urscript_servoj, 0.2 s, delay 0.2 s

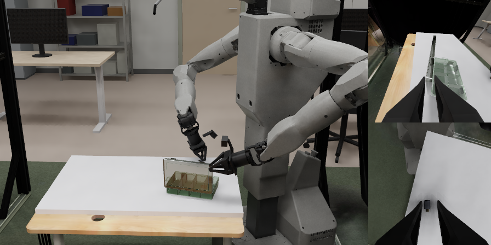R joints -49 -37 88 104 19 16 82, 331 -26 22, -38 4 -93, 12 99 0, 32. L joints -39 92 -11 -118 73 -22 -5, 446 338 155, 79 -47 -39, -48 -87 10, 20. Camera 1061 1694 881, -33 -88 -34, -94 35 0
servoj([-0.8536, -0.6381, 1.5446, 1.8104, 0.3354, 0.2815, 1.4247]) # right
rq_move(163) # right
servoj([-0.6779, 1.6120, -0.1952, -2.0663, 1.2718, -0.3753, -0.0911]) # left
rq_move(199) # left

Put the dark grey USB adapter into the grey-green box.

servoj([-0.8684, -0.6448, 1.5710, 1.8161, 0.3325, 0.2820, 1.3984]) # right
rq_move(153) # right
rq_move(200) # left
